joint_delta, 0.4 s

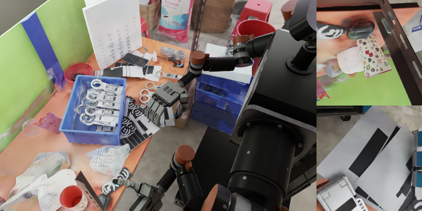R joints 141 -92 -133 -47 -58 -43 90, 396 -6 18, -5 13 -99, -76 -65 -5, 77, tips -100 -52 144, -124 -146 145, -95 -161 142, -68 -178 139. L joints -96 -87 -40 89 95 -130 31, 386 485 148, 94 2 -33, -13 95 -30, 144, tips -105 35 147, -157 204 127, -127 222 126, -95 234 127. Camera 128 617 1039, 28 -53 -80, -88 -47 0

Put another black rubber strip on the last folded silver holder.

R502496500506502499497502t500501500i500500500 Lt500500500i500500500
